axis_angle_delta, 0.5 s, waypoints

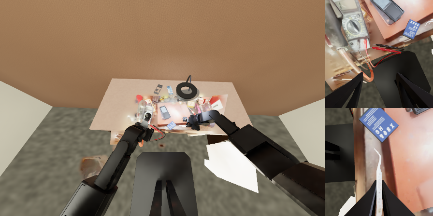R 445 -169 17, 2 43 -90, 100 -7 -1, 9. L 380 114 128, 38 -18 -91, -43 -90 0, 61. Base. Camera 217 25 683, 50 -1 -87, 0 -100 1

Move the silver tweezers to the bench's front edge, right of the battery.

right position: 0.0 0.0 0.0; rotation: 0.37 -0.93 0.06 0.1; gripper: 2.7
left position: 0.0 0.0 0.0; gripper: 6.1
base: 0.0 0.0 0.0
